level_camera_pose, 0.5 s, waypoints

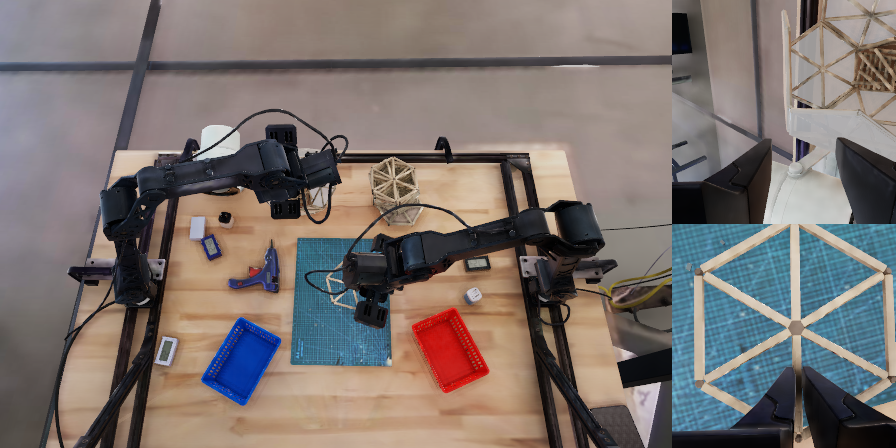R 62 960 296, -33 94 10, 26 -2 97, 4. L -113 838 524, -7 74 67, 2 67 -74, 33. Camera 1054, 0 91 42, 100 0 0
R515740324467594510526498597004 L472709381493574567502567426033

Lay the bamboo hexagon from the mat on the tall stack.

R527720351467594510528499596000 L472709381493574567502567426034
